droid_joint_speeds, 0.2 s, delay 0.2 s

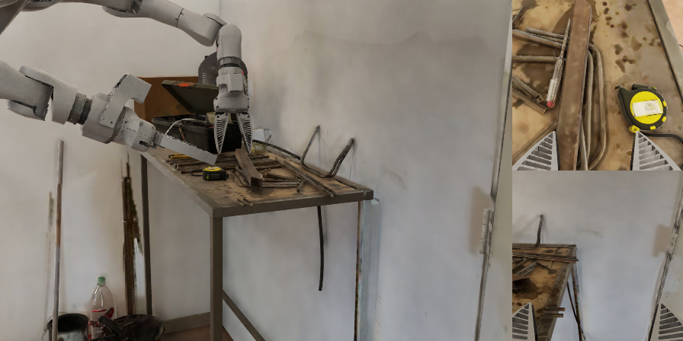R joints -129 3 9 -163 5 -17 6, 331 -264 150, 92 0 -40, 1 -100 3, 119. L joints -47 40 118 -73 -40 8 -64, 554 131 76, -8 -37 -93, -98 19 2, 75. Camera 8 -1307 363, 38 90 -22, 92 -39 1

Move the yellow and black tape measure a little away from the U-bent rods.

[0.00, 0.00, 0.00, 0.00, 0.00, 0.00, 0.00, 0.01, -0.12, 0.14, 0.04, -0.52, -0.11, 0.48, 0.29, 0.36]
